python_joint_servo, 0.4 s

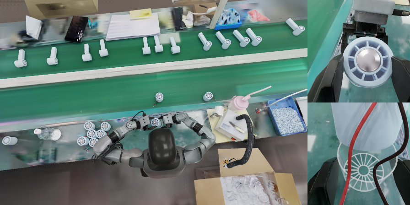R joints -39 -49 41 -11 27 10 54, 207 -6 53, -10 86 -50, 99 11 0, 55. L joints -59 91 -65 -38 -69 5 -25, 202 27 138, 14 -90 -42, -98 -17 4, 47. Camera 25 45 1111, 30 -2 -95, -8 -100 0
right.servo_j([-0.683, -0.851, 0.722, -0.188, 0.464, 0.178, 0.950])
right.gripper.move(0.055)
left.servo_j([-1.031, 1.582, -1.136, -0.660, -1.210, 0.079, -0.441])
left.gripper.move(0.047)

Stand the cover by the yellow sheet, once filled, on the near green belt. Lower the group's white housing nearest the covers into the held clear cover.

right.servo_j([-0.684, -0.851, 0.721, -0.186, 0.464, 0.178, 0.951])
right.gripper.move(0.043)
left.servo_j([-1.045, 1.454, -1.142, -0.639, -1.188, 0.136, -0.368])
left.gripper.move(0.034)
